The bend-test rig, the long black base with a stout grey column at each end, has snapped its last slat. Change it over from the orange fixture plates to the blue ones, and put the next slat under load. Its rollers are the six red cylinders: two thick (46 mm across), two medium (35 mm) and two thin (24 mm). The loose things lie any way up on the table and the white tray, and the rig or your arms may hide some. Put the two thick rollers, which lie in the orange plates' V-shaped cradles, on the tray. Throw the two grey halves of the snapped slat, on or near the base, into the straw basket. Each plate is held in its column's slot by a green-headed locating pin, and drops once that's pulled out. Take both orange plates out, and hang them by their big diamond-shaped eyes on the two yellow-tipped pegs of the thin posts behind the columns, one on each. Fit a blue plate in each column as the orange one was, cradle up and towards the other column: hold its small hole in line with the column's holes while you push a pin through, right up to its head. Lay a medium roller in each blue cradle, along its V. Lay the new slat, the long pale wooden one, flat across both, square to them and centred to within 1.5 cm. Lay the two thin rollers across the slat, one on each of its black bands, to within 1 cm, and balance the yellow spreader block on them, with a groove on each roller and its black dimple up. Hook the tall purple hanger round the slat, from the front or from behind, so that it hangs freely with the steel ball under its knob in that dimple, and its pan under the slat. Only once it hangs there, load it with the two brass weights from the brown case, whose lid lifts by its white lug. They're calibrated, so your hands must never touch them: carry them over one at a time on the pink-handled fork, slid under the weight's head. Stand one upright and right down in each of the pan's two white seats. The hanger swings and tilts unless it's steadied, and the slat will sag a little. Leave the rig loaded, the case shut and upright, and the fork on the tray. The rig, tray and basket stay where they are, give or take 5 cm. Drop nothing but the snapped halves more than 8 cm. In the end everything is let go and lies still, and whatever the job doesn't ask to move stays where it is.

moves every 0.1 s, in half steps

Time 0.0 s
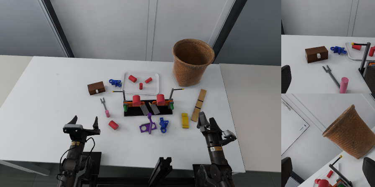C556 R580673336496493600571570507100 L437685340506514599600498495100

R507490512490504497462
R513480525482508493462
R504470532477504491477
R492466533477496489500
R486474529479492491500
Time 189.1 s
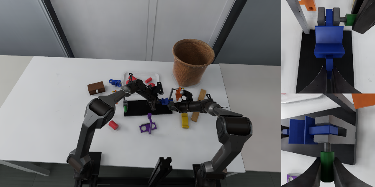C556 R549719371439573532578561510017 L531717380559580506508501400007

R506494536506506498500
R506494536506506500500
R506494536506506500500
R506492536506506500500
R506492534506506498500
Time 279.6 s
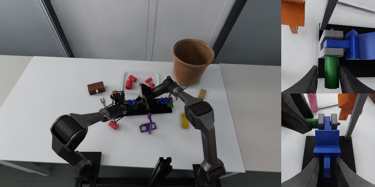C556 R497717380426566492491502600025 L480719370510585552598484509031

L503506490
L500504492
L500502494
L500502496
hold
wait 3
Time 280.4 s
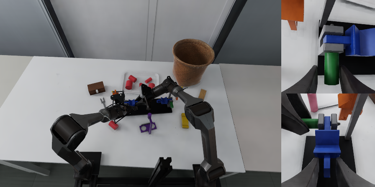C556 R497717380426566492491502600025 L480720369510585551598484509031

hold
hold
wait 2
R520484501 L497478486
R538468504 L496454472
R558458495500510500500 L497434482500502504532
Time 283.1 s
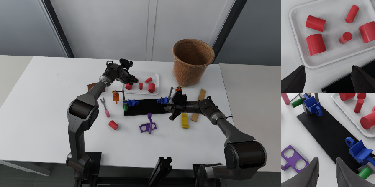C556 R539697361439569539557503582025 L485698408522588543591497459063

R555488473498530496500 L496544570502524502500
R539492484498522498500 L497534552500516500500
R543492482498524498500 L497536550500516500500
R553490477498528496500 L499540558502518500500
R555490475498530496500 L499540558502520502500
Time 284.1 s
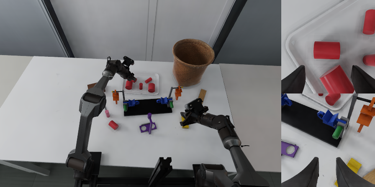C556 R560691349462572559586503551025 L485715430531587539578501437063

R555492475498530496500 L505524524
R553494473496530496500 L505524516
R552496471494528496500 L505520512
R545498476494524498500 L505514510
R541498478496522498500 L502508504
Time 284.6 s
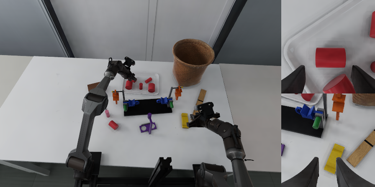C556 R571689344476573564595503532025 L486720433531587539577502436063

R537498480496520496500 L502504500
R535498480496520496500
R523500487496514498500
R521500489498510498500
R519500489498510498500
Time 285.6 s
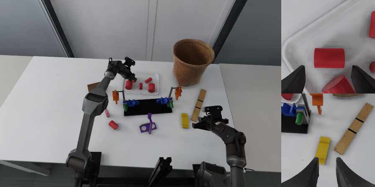C556 R579688340489574566599502515025 L486720433531587538577501436063

R510500493
R506502496
R504500498
hold
hold
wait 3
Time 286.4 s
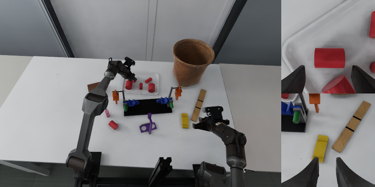C556 R580688339490575565599501513025 L486720433531587538577501436063

hold
hold
hold
hold
L504514504498500502500
L506526506
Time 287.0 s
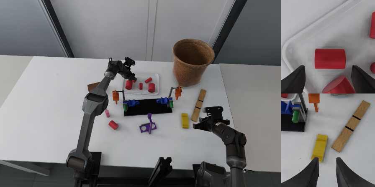C556 R580689339491575565599501513025 L486721434532587538577501436063

L506530504
L508528504
L510520507
L511516509
L510514507
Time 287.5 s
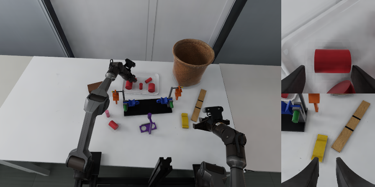C556 R580689339491575565599501513025 L486726435531588537577500436063

L508510506
L508510506
L508510508
L508510508
L508506506
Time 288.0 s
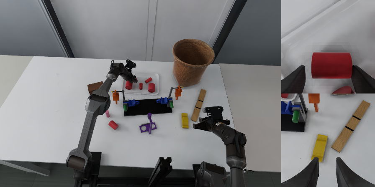C556 R580688339491575565599501513025 L488729435531587537576500436063

L506502504
L504498502500500502460
L504498500500500502460
L502500498500500502460
L502500498500500502460
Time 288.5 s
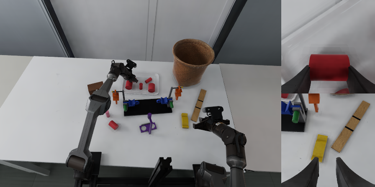C556 R580688339491575565599501513025 L488729436531587537576500435048

L504502500500500502460
L502502500
L502500498
hold
hold
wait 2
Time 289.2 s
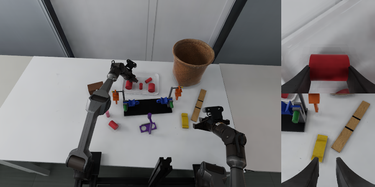C556 R580688339491575565599501513025 L488729436531587537576500435048

hold
L502476498504500502490
L502450498506500502490
L521424481510508497490
L542404460510518493490
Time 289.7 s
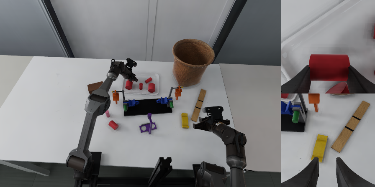C556 R580688339491575565599501513025 L489722434531587538575502434048

L555412447510524491490
L563426446509526489490
L563440448507526488490
L561450449507526488490
L561452447507526488490
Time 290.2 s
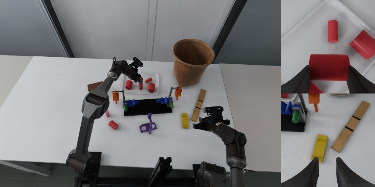C556 R580688339491575565599501513025 L501710421542584534562500422048

L561452447507526488490
L563456444507526488490
L565460442507528488490
L567464442507528488490
L567468440507528488490
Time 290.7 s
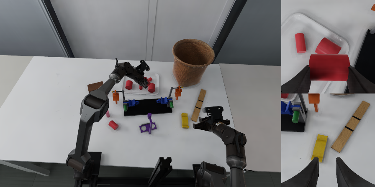C556 R580688339491575565599501513025 L512704409553581527546499411048

L567472440507528488490
L567476440507528488490
L567482440507528488490
L567488438507528488490
L557488449505524488490
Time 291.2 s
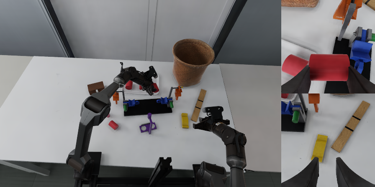C556 R580688339491575565599501513025 L525702395562576517527499404048

L552492455505520488490
L546494461505518490490
L540494466505516490490
L529492480504510492490
L523492485504508492490
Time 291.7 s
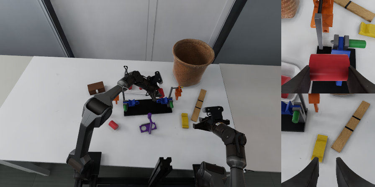C556 R580688339491575565599501513025 L532703388567574510516499401048

L523492485504508494490
L523496485504508494490
L521496487502506494490
L517496489502504494490
L516496491502504494490
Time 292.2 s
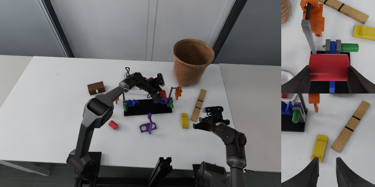C556 R580688339491575565599501513025 L535704384569572508511500401048

L516498491502506494490
L517496489502506494490
L516498493502504496490
L512498495
L508498500
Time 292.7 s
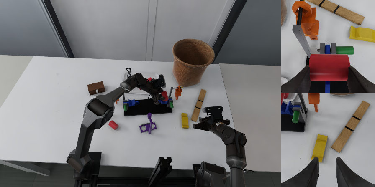C556 R580688339491575565599501513025 L537704382570571506508501400048

L506498502
L504498502
L504498502
L504498502
L504498502
L504498502
L504498502
L504498502
L504498502
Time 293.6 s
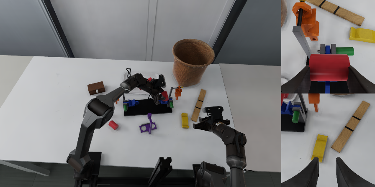C556 R580688339491575565599501513025 L537703383570571506508501400048

hold
hold
hold
hold
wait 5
L500512500
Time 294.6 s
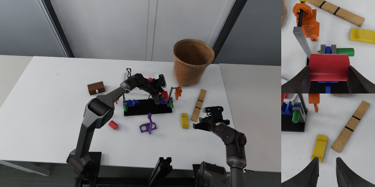C556 R580688339491575565599501513025 L538703383571570507508501400048

L500522500
L500528500
L498532498
L498530496
L498528496
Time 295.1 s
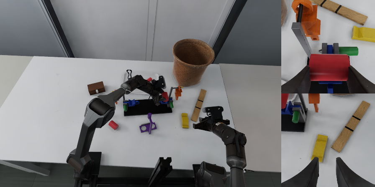C556 R580688339491575565599501513025 L538707383571570507508502400048

L498524496
L498524494
L498524494
L498520494
L496514494
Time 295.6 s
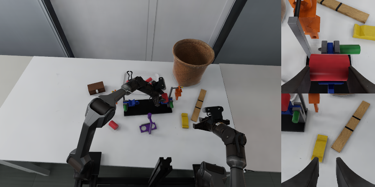C556 R580688339491575565599501513025 L539710383571570507508502400048

L496512494496500500514
L496512494496500500514
L496512494496500500511
L494512494
L494514494
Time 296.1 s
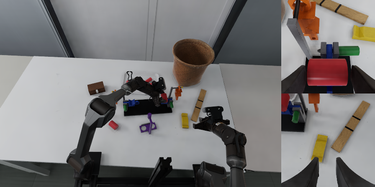C556 R580688339491575565599501513025 L539709383572569507508502400061

L494514496
L494512496
L494512494
L496510494
L496512494
L494510496
L494510496
L494510496
L496510494
L496510494
L496510496
L496510496
L494510496
L494508496
L496508496
L496508496
L496508496
L496508496
L496508496
L496508496
L498506496
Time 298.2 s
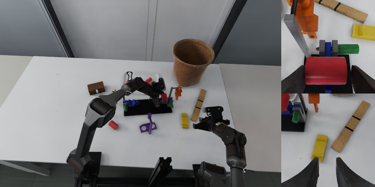C556 R580688339491575565599501513025 L539711383572569506508501400061

L498504498
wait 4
L480486497
L460470496
R488496503498496500526 L439456491500492502500
R476490503498494500526 L427448486502486502500
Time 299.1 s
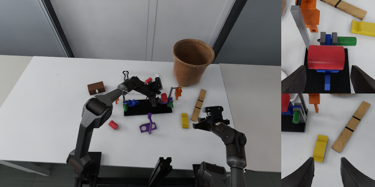C556 R579688339490575565599501514043 L532708382571570507511499401061

R468486504498492500513 L427450482502482502500
R454480505496490498500 L425460480500476500500
R442474507496486498500 L421464480500470500500
R436474508494486498500 L421468480502468500500
R430478508492486498500 L425468480502466500500
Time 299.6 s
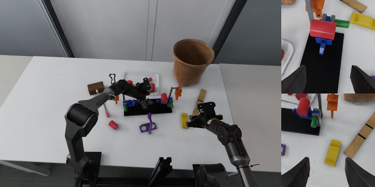C556 R568682340484576563597500524050 L516701375567572518527499404061

R426480508490486499500 L425468480500466500500
R424480510490484499500 L423470480500464500500
R420482510490484499500 L421472480500464500500
R418486510492482496500 L419474480502466500500
R416488509492482496500 L419476480502466500500
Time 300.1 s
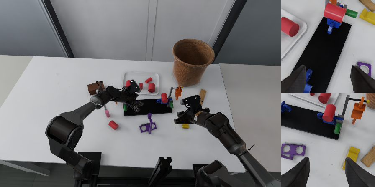C556 R551676342477579557593501536050 L501696370561572532548498413061

R416490509492482496500 L419478478502466502500
R414492509492482498500 L419478478502466502500
R416496509492482498500 L419478478502466502500
R414500507494482498500 L419480478502466502500
R412504507494480496500 L419482478502466502500
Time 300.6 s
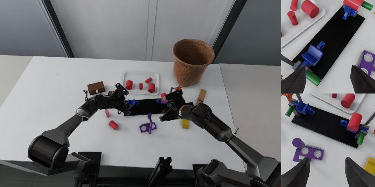C556 R534674344470582549588503548050 L485693364552573544567498426061

R412508507494482496500 L419484478502466502500
R414514505494482496500 L417484479502466502500
R412518503494482498500 L417486477500466502500
R414520503496482498500 L418488474500466502500
R412524503496482498500 L420490470498468502500
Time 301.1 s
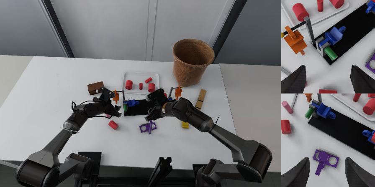C556 R517677346467585542581503558050 L468690359539574555582499443061

R408528503496482500500 L418492468498468502500
R410530503496482500500 L420494468498468502500
R412538501498484502500 L424496470500470502500
R412542499500484500500 L426496472500470502500
R416544497500484500500 L430496474500472502500
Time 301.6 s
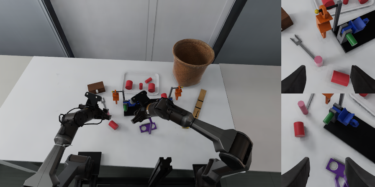C556 R500684346464586536574504567050 L453689353526574562593499463061

R420550498500486500500 L437498475498474502500
R424556498500486500500 L443500477498478502500
R426556498500488500500 L447500479498480502500
R430560496502490500500 L455498480500484502500
R432564494502490500500 L463498482500486502500
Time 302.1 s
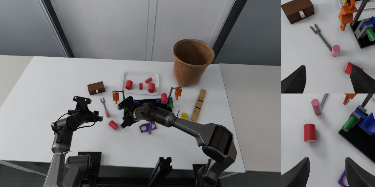C556 R486696345462587532569503572050 L441689349515575564598500478061

R436564496502490500500 L469498484500488502500
R440568495502492500500 L473498487500490500500
R442570493504492500500 L477498489500492500500
R452558493504494500500 L484498493502494500500
R458552494504494500500 L492498494
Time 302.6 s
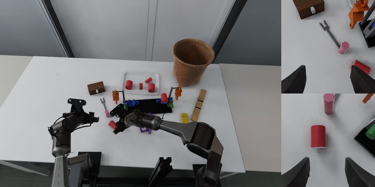C556 R476710344463588531566501575050 L436689346510575565599500485061

R462546496 L498498496
R466544496
R476530495
R478526497
R480522501502496500500
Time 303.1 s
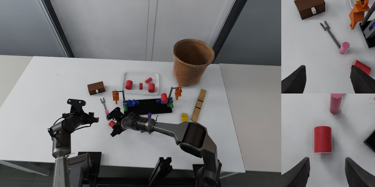C556 R472717344463588531565501576050 L436689346510575566599500485061

R480522501
R482522501
R484518499
R486518499
R486516501
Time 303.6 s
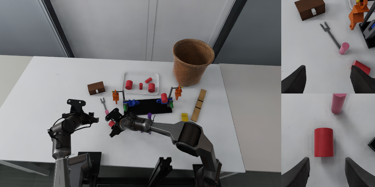C556 R470721344464588531565500576050 L436688346510574566599500485061

R484518501
R486514501
R490508501
R492504498
R492504498
R492502496
R492504496
R492504498
R492504498
R492504496
R494504496
R494504496
R494504498
R494504498
R494504496
R494504496
R494504496
R494504496
R494504496
R494504496
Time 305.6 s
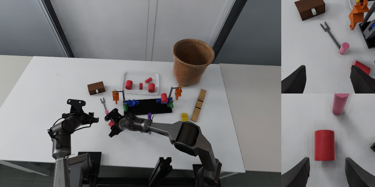C556 R469722345463587531564500576050 L436688346510574566599500485061

R496504498
R496504498
R498504498
hold
hold
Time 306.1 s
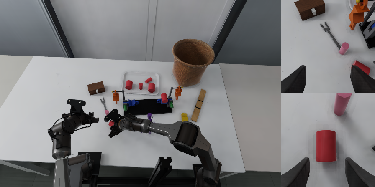C556 R469723345463587531564500577050 L436688346510574566599500485061

hold
R492514504
R488524507
R486524509
R488520509
R488516509
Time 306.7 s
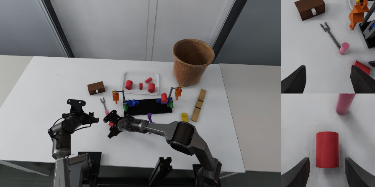C556 R467728345463588531564500577050 L436688346510574566599500485061

R488512507
R488512507498500502500
R492508504
R492508504
R492508506
